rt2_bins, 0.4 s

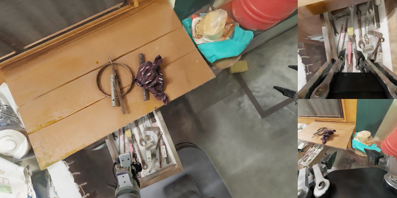R 293 -464 215, 75 29 -60, 35 -94 -1, 88. L 304 113 -34, 41 -11 -90, -29 -96 -1, 27. Camera 358 -12 751, 15 -8 -99, -49 -87 0

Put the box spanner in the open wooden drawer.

0 128 128 128 128 128 128 0 160 127 202 116 137 124 175
